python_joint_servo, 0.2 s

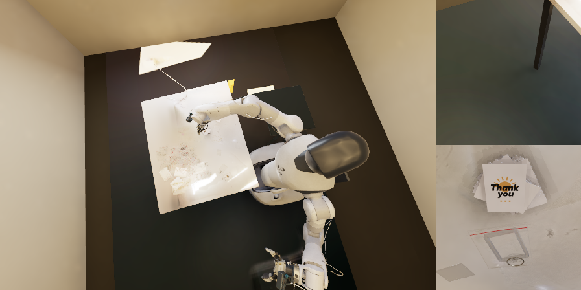R joints -154 61 106 -48 72 34 67, 533 -421 84, 1 0 -100, -68 -74 -1, 126. L joints 102 -56 -153 -122 0 -29 -80, 351 449 322, 89 -36 -27, -37 -93 1, 126. Camera 505 16 1307, -4 -22 -97, -98 18 0
right.servo_j([-2.682, 1.072, 1.853, -0.839, 1.256, 0.596, 1.171])
right.gripper.move(0.126)
left.servo_j([1.773, -0.969, -2.674, -2.124, 0.007, -0.509, -1.401])
left.gripper.move(0.126)

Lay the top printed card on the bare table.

right.servo_j([-2.701, 1.091, 1.848, -0.816, 1.270, 0.601, 1.176])
